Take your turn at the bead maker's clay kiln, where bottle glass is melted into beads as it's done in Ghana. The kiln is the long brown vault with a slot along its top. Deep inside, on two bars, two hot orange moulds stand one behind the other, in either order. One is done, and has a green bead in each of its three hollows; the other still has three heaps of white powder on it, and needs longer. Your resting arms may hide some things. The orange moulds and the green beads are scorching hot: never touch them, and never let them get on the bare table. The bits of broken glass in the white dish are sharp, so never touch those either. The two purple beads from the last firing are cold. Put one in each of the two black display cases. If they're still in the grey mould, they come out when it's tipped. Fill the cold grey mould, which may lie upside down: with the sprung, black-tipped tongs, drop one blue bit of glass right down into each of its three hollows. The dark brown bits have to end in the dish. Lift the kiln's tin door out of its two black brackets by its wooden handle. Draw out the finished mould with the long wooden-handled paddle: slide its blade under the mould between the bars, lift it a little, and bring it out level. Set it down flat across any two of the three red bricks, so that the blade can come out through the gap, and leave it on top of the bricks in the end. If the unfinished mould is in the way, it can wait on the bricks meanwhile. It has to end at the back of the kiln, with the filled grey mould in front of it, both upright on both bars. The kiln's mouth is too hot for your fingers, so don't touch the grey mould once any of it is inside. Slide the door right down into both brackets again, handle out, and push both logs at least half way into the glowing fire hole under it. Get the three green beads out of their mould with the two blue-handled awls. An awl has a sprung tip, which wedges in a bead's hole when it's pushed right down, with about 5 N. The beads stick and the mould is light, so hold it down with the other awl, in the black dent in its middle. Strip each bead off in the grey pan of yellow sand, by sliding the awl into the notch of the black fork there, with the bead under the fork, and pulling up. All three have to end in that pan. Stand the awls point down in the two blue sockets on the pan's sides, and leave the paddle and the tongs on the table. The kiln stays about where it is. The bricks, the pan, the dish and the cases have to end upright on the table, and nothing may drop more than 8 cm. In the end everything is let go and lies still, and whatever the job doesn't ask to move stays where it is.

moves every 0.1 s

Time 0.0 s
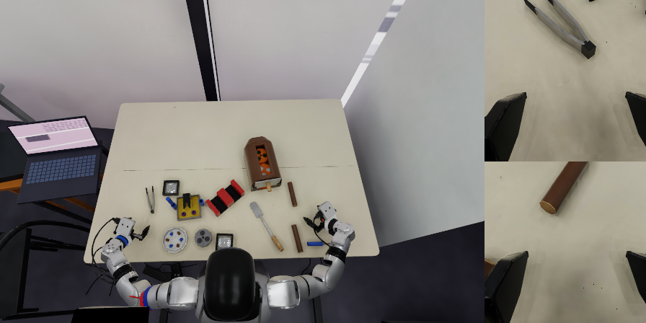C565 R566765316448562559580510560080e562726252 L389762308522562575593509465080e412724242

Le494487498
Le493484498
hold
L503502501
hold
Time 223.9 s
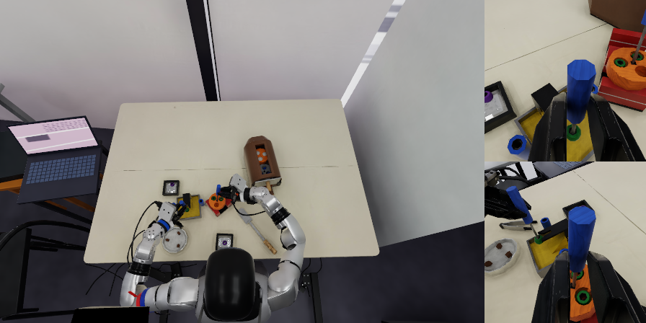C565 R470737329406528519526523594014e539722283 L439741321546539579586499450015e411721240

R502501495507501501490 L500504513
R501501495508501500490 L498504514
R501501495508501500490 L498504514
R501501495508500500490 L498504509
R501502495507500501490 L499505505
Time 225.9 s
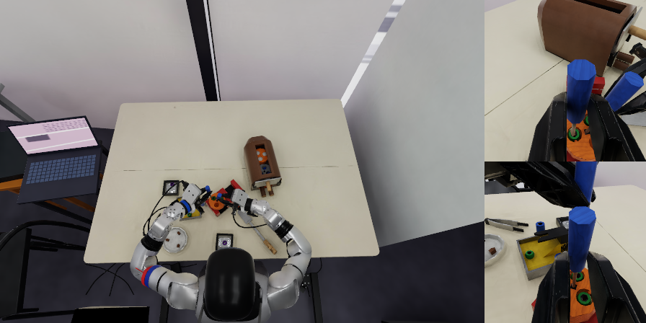C565 R471737324406517529528495596014e544729275 L466729331565539566571499430015e415719263

R502502500 L516510502498504500490
R502502501 L508508501
R501501501 L504504501
L502500502
L502499502
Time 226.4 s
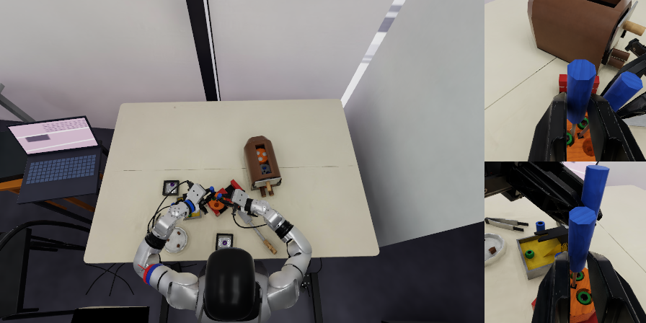C565 R471737324406517529528495596014e544729275 L469732331566540564570498429015e416721265

L501499501
L501499501
hold
hold
hold
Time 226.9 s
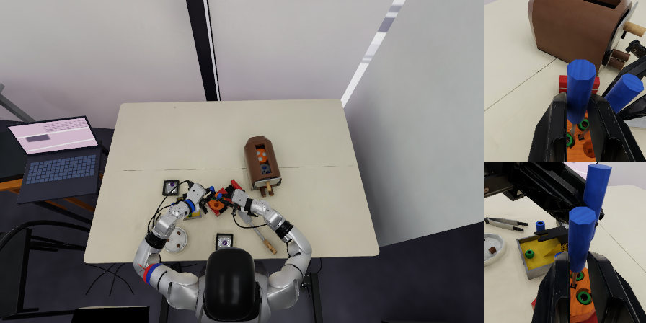C565 R471737324406517529528495596014e544729275 L469731331566540564570498429015e416721265

hold
L498501501
L496503502
L496504503
L496504502
L498502500
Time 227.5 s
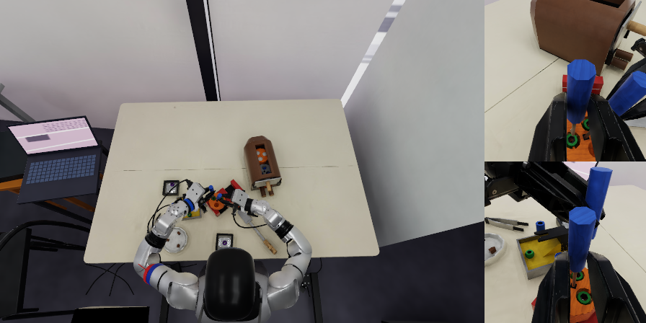C565 R471737324406517529528495596014e544729275 L468732332566539564570499429015e416721265

hold
hold
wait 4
L499498500
L497497500
L498497500
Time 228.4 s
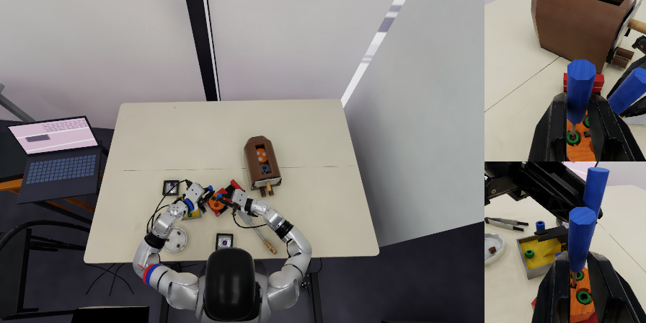C565 R471737324406517529528495596014e544729275 L467732332566540564570499429015e416720265

L499497500
L500502500
L500505500
L500505500
L500506501
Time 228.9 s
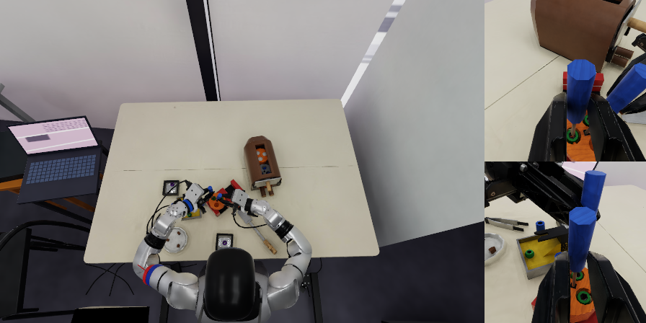C565 R471737324406517529528495596014e544729275 L467733331566540564570498429015e416721264

L501507501
L501507501
L500507501
L500508501
L500507501
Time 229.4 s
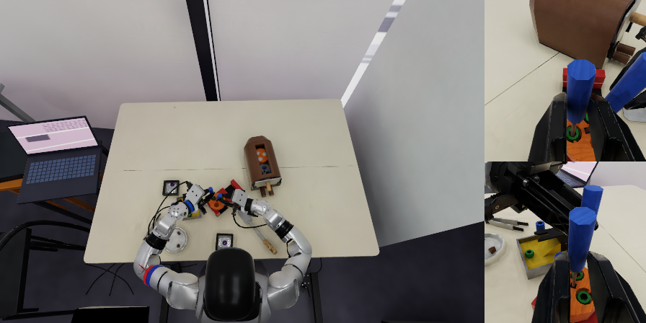C565 R471737324406517529528495596014e544729275 L467736332566540564570498429015e416722264

L500507500
L499507499
L498508498
L498508498
L498509498
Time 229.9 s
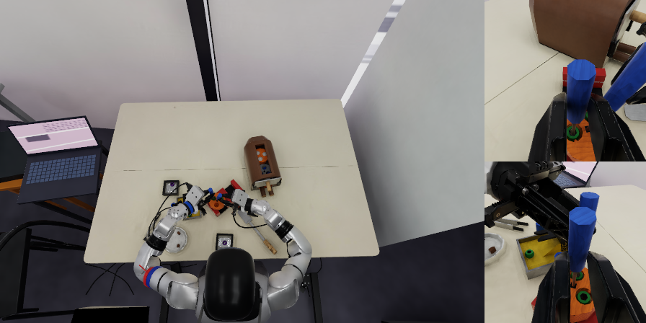C565 R471737324406517529528495596014e544729275 L467737331567538564570499428015e416723262

L497511497
L496512497497499501490
L496514497497499502490
L497512497497499502490
L497511497497499502490
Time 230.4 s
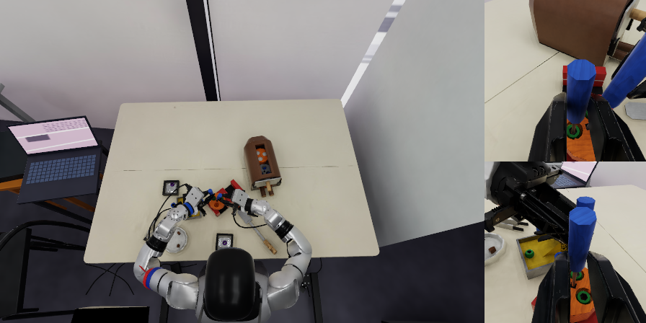C565 R471737324406517529528495596014e544729275 L466738331567537565570499428015e416724261

L497510498497499502490
L497510497496499502490
L497510497496499502490
L497510497496499501490
L498509498497500501490
L498508498497500501490
L497508499497499501490
L497507498497499502490
L498507498
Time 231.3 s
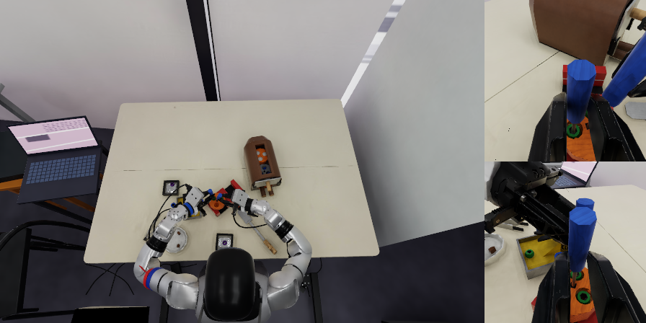C565 R471737324406517529528495596014e544729275 L466739331567537565570499428015e416724261

L498502497497500501490
L498497497497500501490
L499491497497500500490
L500486498
L500483496500502499490
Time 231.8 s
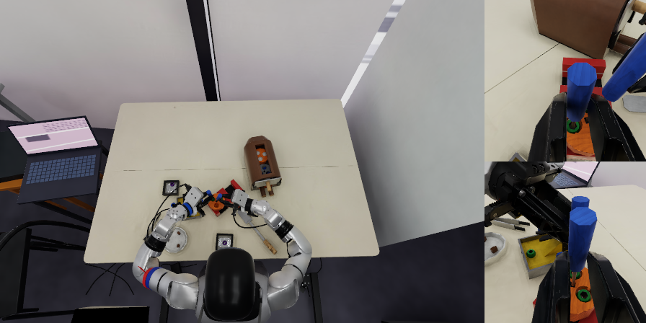C565 R471737323405517528527495596014e544729275 L465738329565543563571497429015e415722261

L500479493502504498490
L496480487504506498490
R501501502 L494486481504507497490
R501501502 L489494479504506498490
R501501502 L486497479504505498490
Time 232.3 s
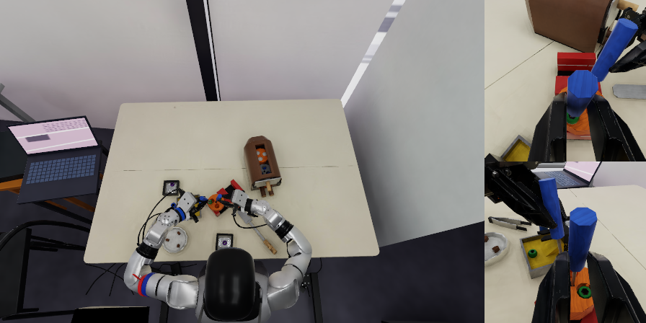C565 R471737323405517527526495596014e544729275 L460736323568541561567498426015e411719254

R501501503 L479501484503501499490
R501501503 L474504489503498499490
R501500503 L470505495502497500490
R501500503 L468504500502497501490
R502500503 L471503503502497502490
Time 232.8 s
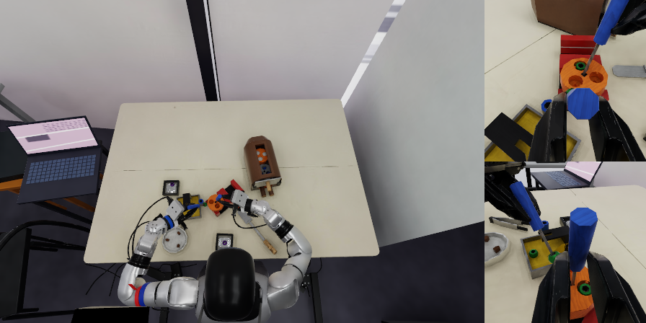C565 R471737323405517527526495596014e544729275 L449740318568541561568496427015e409718245

R502501503 L475502503502497501490
R502501504 L485491505505500499490
R502501504 L487492505504499499490
R502500503 L489493504504500500490
R502500503 L491492504505500500490
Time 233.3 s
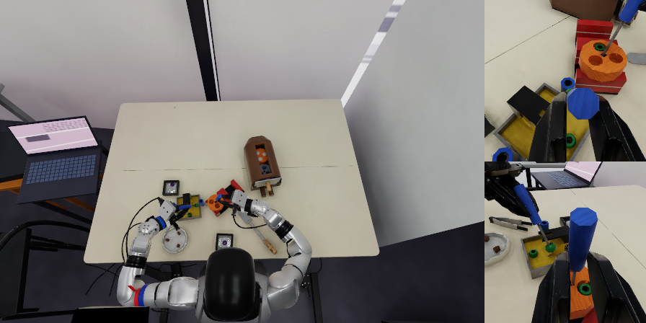C565 R471737323405517527526495596014e544729275 L441742318566542563570496429015e409717244

R502500503 L491493504504500500490
R502501504 L492492504504500500490
R502501504 L492493504504500500490
R502501504 L494492504504500500490
R501500503 L497492504504500500490
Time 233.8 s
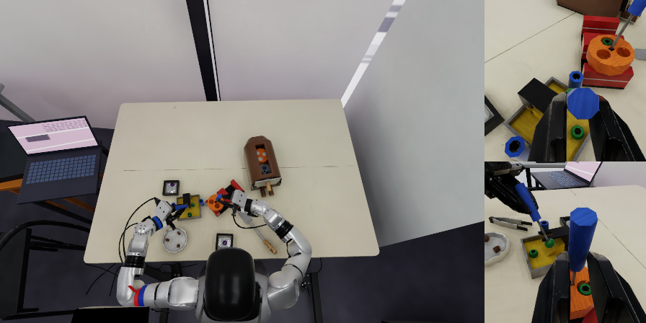C565 R471737323405517527526495596014e544729275 L438743318565542563571496430015e409717244

R501500503 L500491504504501499490
R501500503 L500491504504501499490
R502500503 L500491504504500500490
R502501503 L500492503504500500490
R502501504 L500493503504500500490
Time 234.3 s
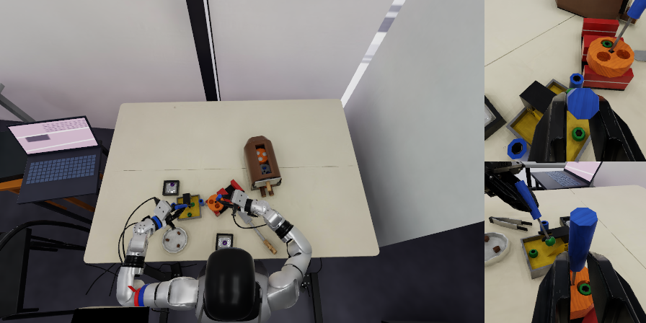C565 R471737323405517527526495596014e544729275 L438742319565542563571496430015e409717244

R502501504 L500495502
R502500503 L501497501
R501500503
R501500503
R502501504
R502501503
R502500503
R501498503
R502497504
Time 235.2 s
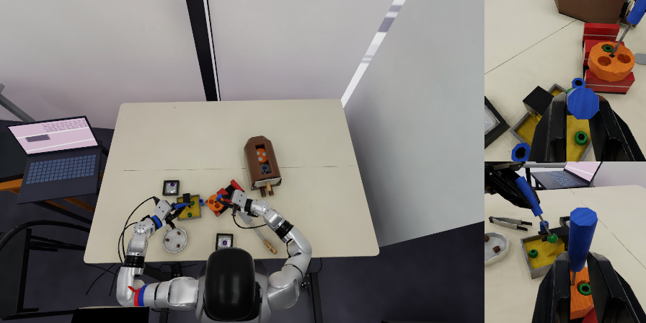C565 R471737323405517527526495596014e544729275 L438740319565540565571499429015e409717244

R502497503
R502496503
R502496503
R501495503
R501495503
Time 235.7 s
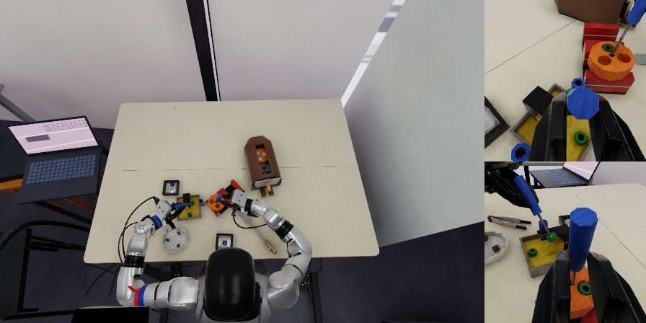C565 R471737323406518527527495596014e545729275 L438740319565540564571498429015e409717244

R502495503
R502494503
R502494504
R502494503
R502494503
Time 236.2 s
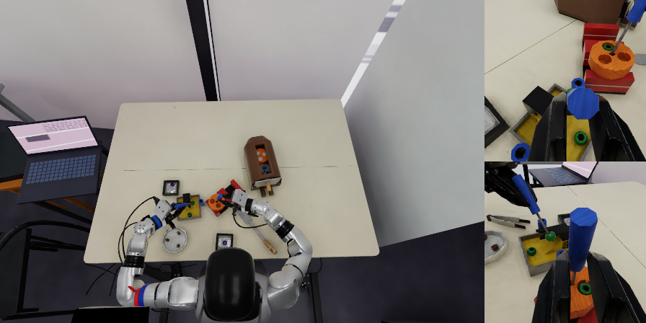C565 R472737323406519528528496596014e545728275 L438740319565540564571498429015e409717244

R502493503
R502493503
R502493503
R501492503
R501492503
